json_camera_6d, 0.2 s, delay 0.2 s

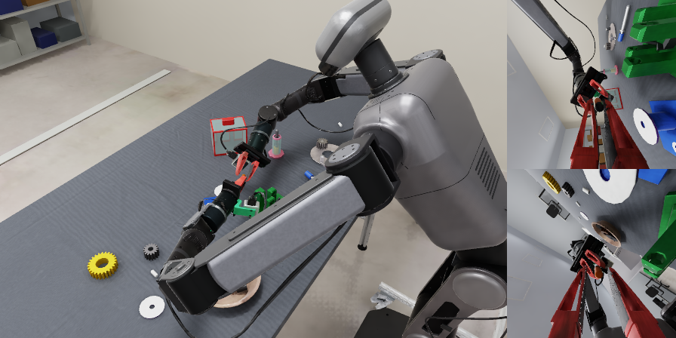R -27 14 1185, -32 79 -52, 78 53 34, 32. L -33 39 1159, 45 -51 73, -16 76 63, 11. Camera 906, 0 -78 -63
{"right": {"position": [-0.027, 0.014, 1.185], "rotation": [-0.547, 0.300, 0.782, 0.775, 0.534, 0.338], "gripper": 0.032}, "left": {"position": [-0.033, 0.039, 1.159], "rotation": [0.880, 0.399, -0.259, -0.160, 0.761, 0.629], "gripper": 0.011}}

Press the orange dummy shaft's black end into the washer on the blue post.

{"right": {"position": [-0.027, 0.020, 1.180], "rotation": [-0.551, 0.302, 0.778, 0.775, 0.532, 0.342], "gripper": 0.028}, "left": {"position": [-0.033, 0.039, 1.159], "rotation": [0.880, 0.398, -0.260, -0.159, 0.761, 0.628], "gripper": 0.000}}
